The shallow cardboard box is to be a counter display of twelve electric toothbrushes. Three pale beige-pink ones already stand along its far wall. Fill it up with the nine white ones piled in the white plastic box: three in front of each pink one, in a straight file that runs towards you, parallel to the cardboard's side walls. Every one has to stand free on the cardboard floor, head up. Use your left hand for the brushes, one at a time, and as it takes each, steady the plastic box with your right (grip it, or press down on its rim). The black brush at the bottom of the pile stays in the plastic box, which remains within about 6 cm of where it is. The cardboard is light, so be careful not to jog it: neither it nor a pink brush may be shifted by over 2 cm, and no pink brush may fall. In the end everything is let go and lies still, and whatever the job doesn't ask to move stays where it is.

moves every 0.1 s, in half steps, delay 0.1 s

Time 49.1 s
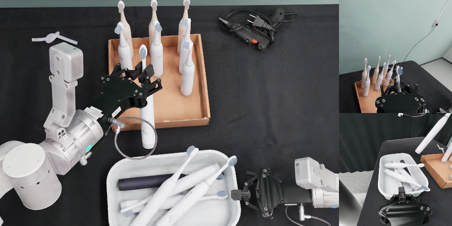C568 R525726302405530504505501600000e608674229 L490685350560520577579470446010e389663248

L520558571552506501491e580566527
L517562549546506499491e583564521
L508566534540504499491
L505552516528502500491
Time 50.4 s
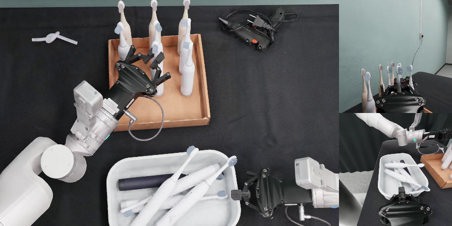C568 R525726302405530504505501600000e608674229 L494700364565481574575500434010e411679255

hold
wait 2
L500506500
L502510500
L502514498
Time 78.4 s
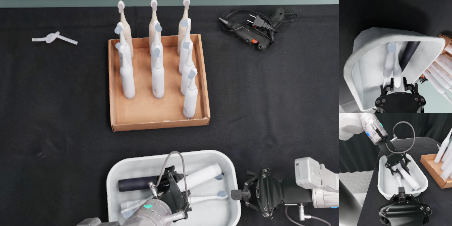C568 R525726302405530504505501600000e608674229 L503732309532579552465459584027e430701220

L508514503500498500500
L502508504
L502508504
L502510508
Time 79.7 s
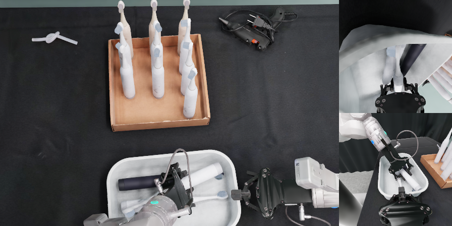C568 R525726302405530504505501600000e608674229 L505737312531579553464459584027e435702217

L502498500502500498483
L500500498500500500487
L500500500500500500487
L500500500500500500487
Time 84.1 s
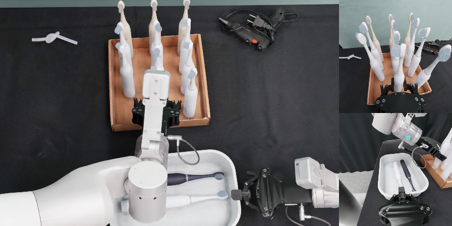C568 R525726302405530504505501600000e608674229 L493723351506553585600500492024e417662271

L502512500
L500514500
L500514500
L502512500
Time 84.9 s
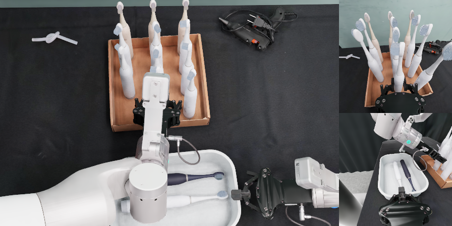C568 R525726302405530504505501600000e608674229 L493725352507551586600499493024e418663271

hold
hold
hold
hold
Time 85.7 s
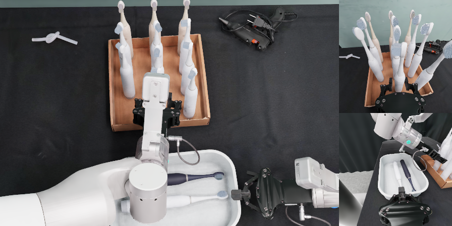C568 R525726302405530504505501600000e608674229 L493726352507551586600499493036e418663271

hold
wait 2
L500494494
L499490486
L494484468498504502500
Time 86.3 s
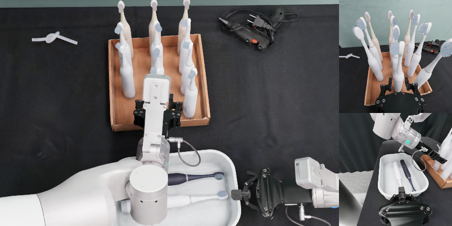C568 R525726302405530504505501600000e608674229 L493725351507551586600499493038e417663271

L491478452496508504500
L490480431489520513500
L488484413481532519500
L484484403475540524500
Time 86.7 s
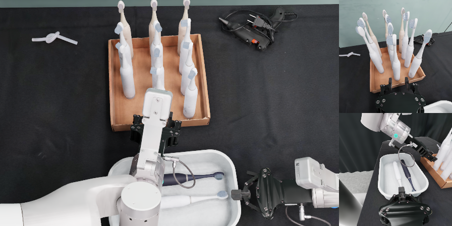C568 R525726302405530504505501600000e608674229 L492722339512557581598505482038e410659270

L482486399474546528500
L487488413474548528500e451452485
L491494426472548530500e469458492
L501502448472548530500
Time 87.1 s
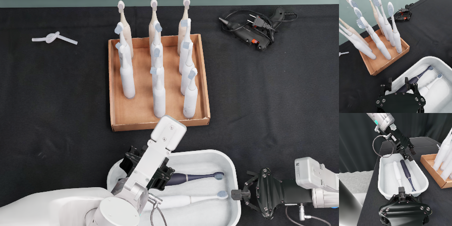C568 R525726302405530504505501600000e608674229 L490722318523577560583516447038e400649268

L508506465472548528500
L508512475472546530500
L511514479474548532500
L513516479474548532500
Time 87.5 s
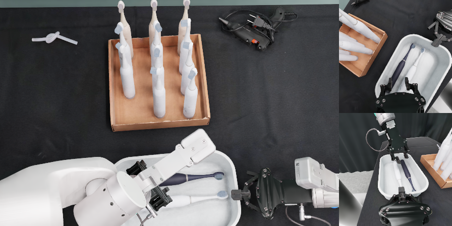C568 R525726302405530504505501600000e608674229 L492725308522592532554516417038e403640272

L511516479472548532500
L511516481474544528500e593428540
L507516486478540527500e606418533
L500512500489530523500
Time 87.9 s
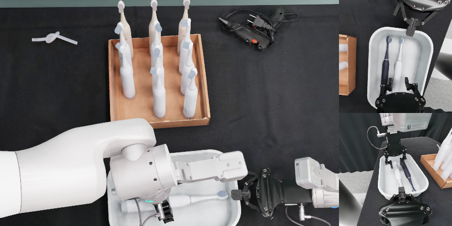C568 R525726302405530504505501600000e608674229 L495730301509600504520503402038e419631280

L500510504495516512500
L498506502496506506500e532474504
L498500506e518478501
L499496508
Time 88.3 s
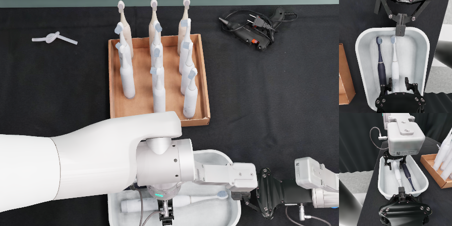C568 R525726302405530504505501600000e608674229 L495732300501600499508499400038e430623282

hold
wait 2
L498506502
L498514504
L498526504
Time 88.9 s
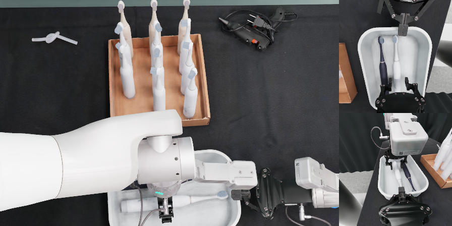C568 R525726302405530504505501600000e608674229 L495732301500600500509500400038e431623282

L498534504e516506503
L498534500e516506503
L498530502
L500524500
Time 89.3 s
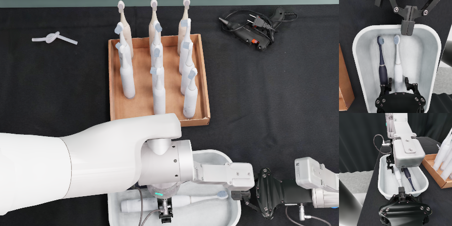C568 R525726302405530504505501600000e608674229 L494738302500600500509499400038e433624283

L500518498
L500510500502502500472
L500504500502502500472
L500502498500500500481
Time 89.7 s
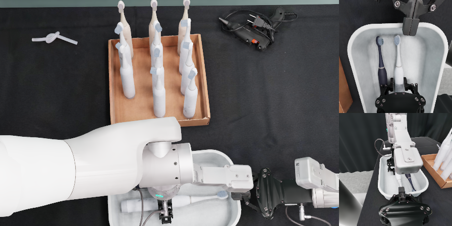C568 R525726302405530504505501600000e608674229 L495741302500600500508500400026e434626283

L500502498500500500487
L500502498500500500487
L500502498500500500487
L500490498
L500480498
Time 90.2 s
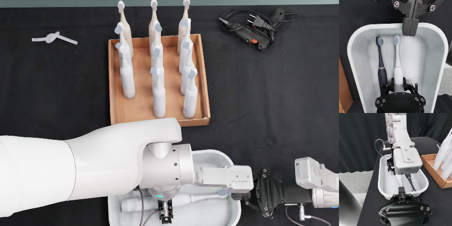C568 R525726302405530504505501600000e608674229 L495741302500600500508500400024e434626283

L500460502
L500444504
L500428506
L500418504
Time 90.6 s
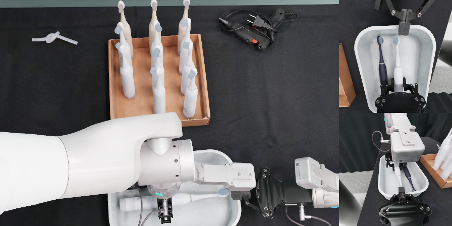C568 R525726302405530504505501600000e608674229 L494733301500600500508500400024e432621282

L502428506
L502446506e503444488
L500472504e507462492
L496488506
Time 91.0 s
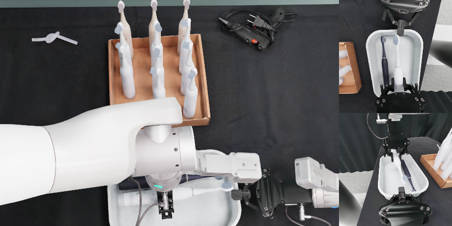C568 R525726302405530504505501600000e608674229 L495721301501600500508500400024e431612280

hold
hold
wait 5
L495494512501498492490
L487490523505496486490
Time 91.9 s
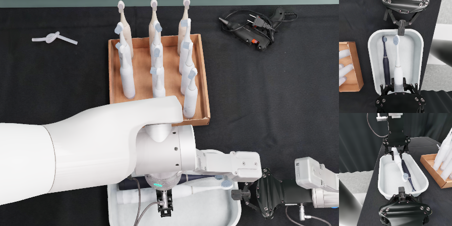C568 R525726302405530504505501600000e608674229 L494720302502600500508500400024e430610279

L471480546510490473490
L462472561514486461490
L449466575515482455490
L449464575517484453490
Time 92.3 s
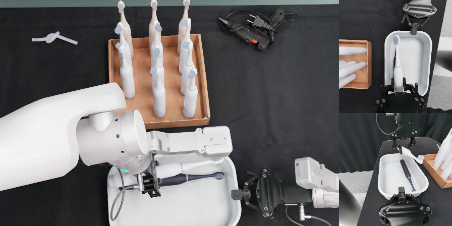C568 R525726302405530504505501600000e608674229 L490715312524597509515506401024e413611275

L447464573517482453490
L448466571515482453490e402550440
L456480569515482453490e423564447
L466488566517482451490
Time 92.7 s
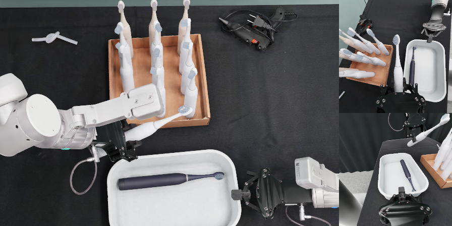C568 R525726302405530504505501600000e608674229 L481707327554581525528511405024e393618264

L478504558517482453490
L485514553515482453490
L491522549513484453490
L491524549515484455490
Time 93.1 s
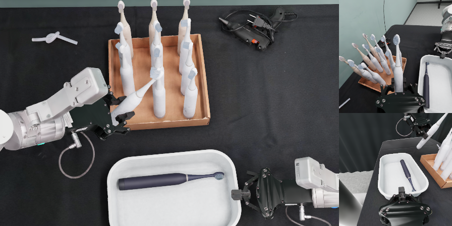C568 R525726302405530504505501600000e608674229 L478706340575552541543510410024e386631259

L495534542515484457490
L500542534513484457490
L503558520512486461490
L507570510512488463490
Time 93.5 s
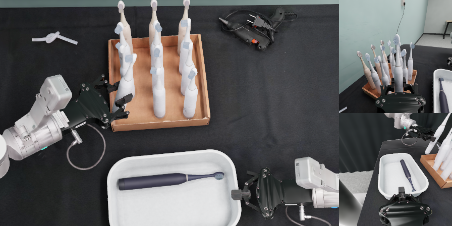C568 R525726302405530504505501600000e608674229 L478710349581520555555505417024e390646261

L508560501506492474490e546592497
L506548498503494486490
L500520502503496492490
L502508500
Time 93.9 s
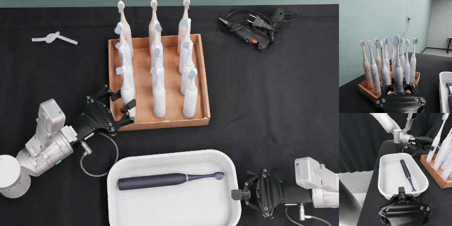C568 R525726302405530504505501600000e608674229 L479719349580503560560500420024e398661261

hold
hold
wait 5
L498504502
L496508502504500500490
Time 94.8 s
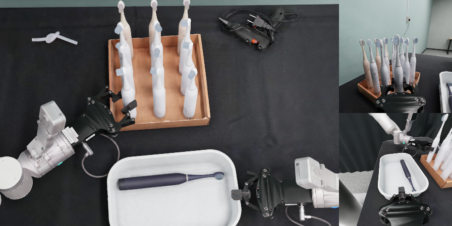C568 R525726302405530504505501600000e608674229 L479720350580502560560499420024e399662261

L496512502
L498516500
L500514500
L500512500
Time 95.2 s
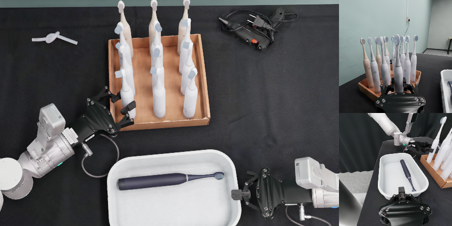C568 R525726302405530504505501600000e608674229 L478722350580501560560501420024e401664261

L500512500
L500514498
L500516498
L500500500500500500490
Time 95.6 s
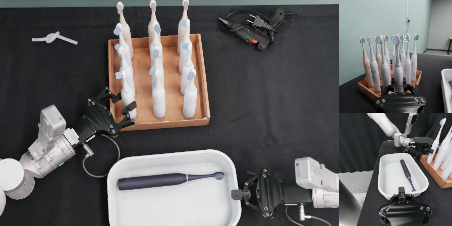C568 R525726302405530504505501600000e608674229 L479723350580500560560501420024e402666261

hold
hold
hold
hold
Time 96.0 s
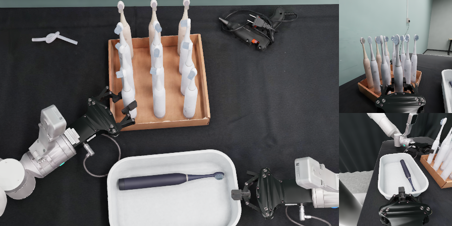C568 R525726302405530504505501600000e608674229 L479722350580500560560501420024e403666261

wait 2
R500496498 L500502500500500500515
R500492498 L500502500500500500515
R504480498 L494502496500500500512
R506470500 L489500491
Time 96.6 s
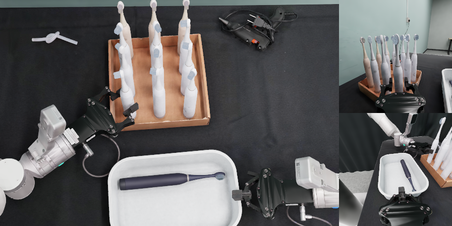C568 R525726301405531504505502600000e609673229 L478723350580500560560501420036e402666261

R524456500502500504540 L473498480
R540448499502500504540 L460498470
R550452501502500502540e530456492 L445492461500500500532
R550456499502498502540e528456496 L439486454500500500532
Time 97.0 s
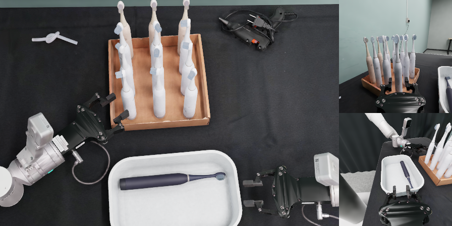C568 R532719301405530505506503600035e613669227 L472722346580500560560501420043e397664258

R538468498502498500529 L443482459500500500521e447484455
R524476500502500500515 L452480465502500500505e455488457
R508484499 L464484476
R498486502 L475490484
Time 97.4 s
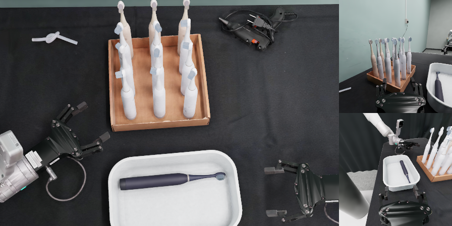C568 R540715301405531505506503600069e616663226 L462720338580500560559502420069e388661251

R494488502 L490492493
R494488502 L496496498
R494488500
R494488500
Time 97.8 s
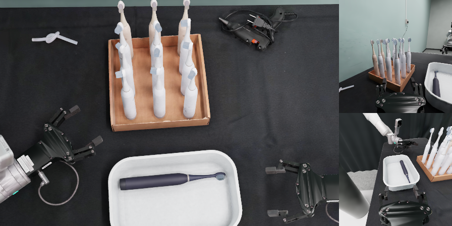C568 R540714301405531504506503600069e616663226 L459719336580500560560502420069e386659249

R496492500
R498494500
R498496500
hold
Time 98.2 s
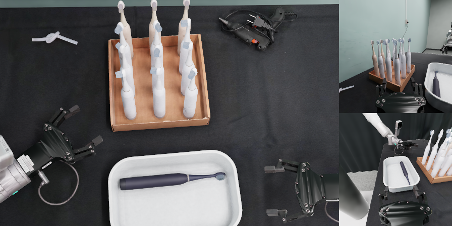C568 R539713301405530504505502600069e616663226 L459719336580500560560502420069e386659249

hold
hold
hold
hold
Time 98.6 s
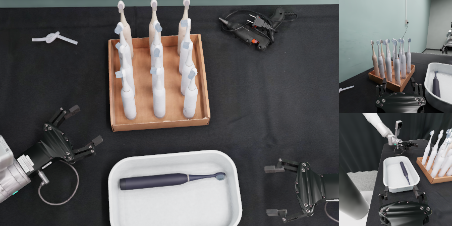C568 R539713301405530504505502600069e616663226 L460718336580500560560502420069e386659249

hold
hold
hold
hold
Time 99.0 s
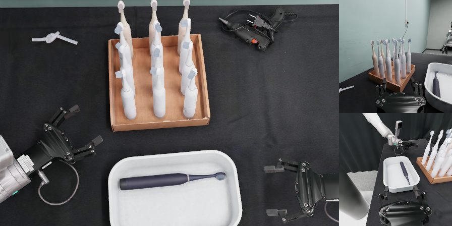C568 R539713301405530504505502600069e616663226 L459718336580500560560502420069e386659249

hold
hold
hold
hold
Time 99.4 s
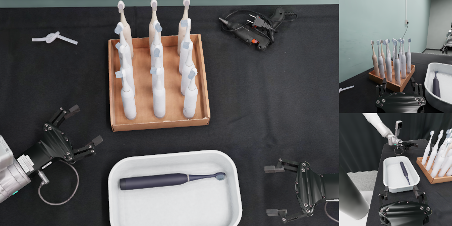C568 R539713301405530504505502600069e616663226 L459718336580500560560502420069e386659249

done
